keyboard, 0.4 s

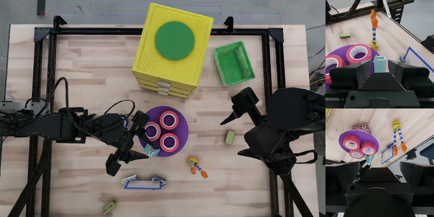R 181 434 -35, -53 80 -29, 50 1 -87, 78. L -35 545 -85, 75 50 -44, -50 -1 -87, 34. Camera 699, 2 100 8, 100 -2 0

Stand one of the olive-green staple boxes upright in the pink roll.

L> a12 r10 w8 z4
